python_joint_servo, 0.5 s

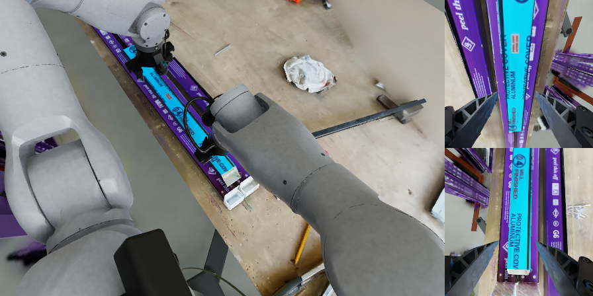R joints 12 -112 -22 -74 96 49 13, 253 295 89, -6 31 -95, 99 15 -1, 65. L joints 96 35 -44 -94 -22 -5 -43, 213 621 90, -3 24 -97, -99 -14 0, 65. Camera 103 -13 735, 23 42 -88, 87 -49 0
right.servo_j([0.206, -1.946, -0.390, -1.290, 1.684, 0.857, 0.230])
right.gripper.move(0.065)
left.servo_j([1.671, 0.607, -0.775, -1.642, -0.377, -0.083, -0.745])
left.gripper.move(0.065)

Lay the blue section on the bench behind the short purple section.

right.servo_j([0.173, -1.937, -0.403, -1.297, 1.690, 0.825, 0.180])
right.gripper.move(0.064)
left.servo_j([1.699, 0.571, -0.799, -1.614, -0.356, -0.080, -0.742])
left.gripper.move(0.064)
